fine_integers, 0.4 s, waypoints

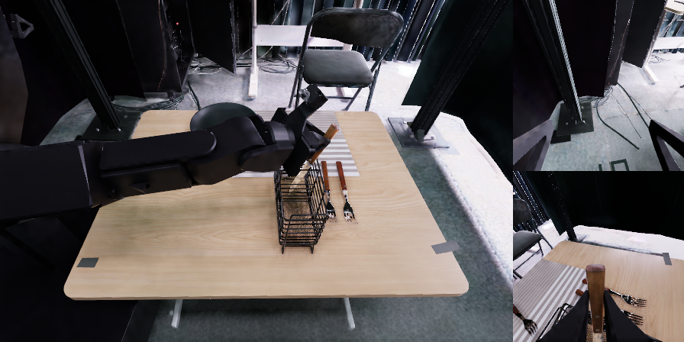R 75 -770 215, 54 -77 -34, -84 -52 -16, 15. L 554 223 186, 94 -1 -35, -1 -100 2, 99. Base. Camera -303 -690 534, 67 7 -74, 12 -99 2
7463,-77033,21483,19095,-12032,14698,1461,55399,22305,18554,25611,115,17793,9926,0,0,0

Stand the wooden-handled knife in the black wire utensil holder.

7287,-76957,20340,19018,-12088,14746,0,55399,22305,18556,25611,115,17793,9926,-1,1,-7
